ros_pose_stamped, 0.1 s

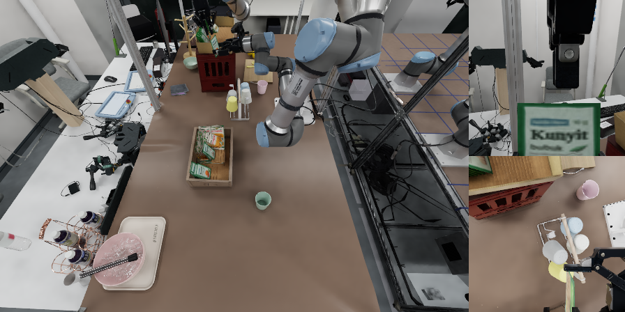R 552 -32 519, -23 6 -97, -94 25 24, 24. L 522 -15 442, 92 -27 -27, -28 -96 0, 75. Camera 382 1113 1013, 2 -57 -82, -100 -3 -1
right_pose: {position: {x: 0.5515, y: -0.0316, z: 0.5189}, orientation: {x: 0.605, y: -0.787, z: -0.095, w: 0.073}}
right_gripper: {position: 0.0241}
left_pose: {position: {x: 0.5218, y: -0.0154, z: 0.4419}, orientation: {x: 0.789, y: -0.113, z: 0.598, w: 0.085}}
left_gripper: {position: 0.0752}

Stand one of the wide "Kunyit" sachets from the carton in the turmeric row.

right_pose: {position: {x: 0.5456, y: -0.0210, z: 0.5221}, orientation: {x: 0.596, y: -0.794, z: -0.095, w: 0.075}}
right_gripper: {position: 0.0247}
left_pose: {position: {x: 0.5217, y: -0.0155, z: 0.4420}, orientation: {x: 0.789, y: -0.112, z: 0.598, w: 0.085}}
left_gripper: {position: 0.0483}
